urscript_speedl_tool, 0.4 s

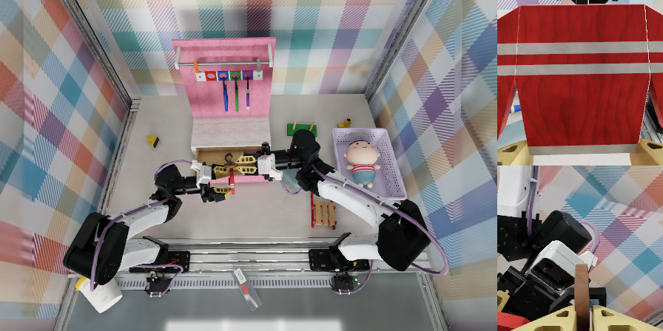R -31 627 362, -99 0 -12, -8 -67 74, 6. L -63 737 362, 100 -1 8, 8 -2 -100, 51. Camera 954, 0 87 50, 100 1 0

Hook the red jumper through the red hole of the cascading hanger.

speedl(in_tool([-0.002, -0.007, 0.000, 0.02, 0.00, -0.70]), a=5) # right
rq_move(255) # right
speedl(in_tool([0.000, 0.000, 0.000, 0.00, 0.00, 0.00]), a=5) # left
rq_move(230) # left
